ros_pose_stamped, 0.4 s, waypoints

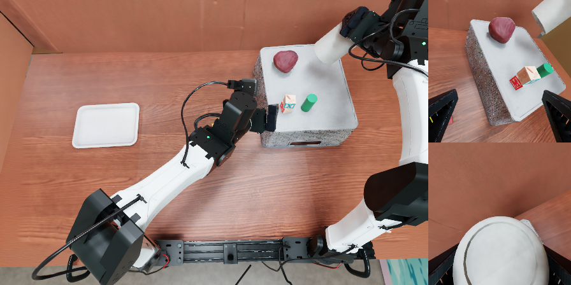R 552 -333 314, 84 0 -54, -27 -87 -42, 76. L 385 -79 212, 68 -54 -49, -39 -84 39, 100. Camera 68 37 784, 35 2 -94, -2 -100 -3
right_pose: {position: {x: 0.5517, y: -0.3333, z: 0.3140}, orientation: {x: -0.848, y: 0.226, z: -0.464, w: 0.121}}
right_gripper: {position: 0.0759}
left_pose: {position: {x: 0.3853, y: -0.0786, z: 0.2122}, orientation: {x: 0.858, y: -0.091, z: 0.427, w: 0.271}}
left_gripper: {position: 0.0997}

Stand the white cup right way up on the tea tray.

right_pose: {position: {x: 0.5299, y: -0.2640, z: 0.3317}, orientation: {x: -0.812, y: 0.266, z: -0.453, w: 0.253}}
right_gripper: {position: 0.0716}
left_pose: {position: {x: 0.3824, y: -0.0486, z: 0.2430}, orientation: {x: 0.830, y: 0.004, z: 0.424, w: 0.362}}
left_gripper: {position: 0.1003}
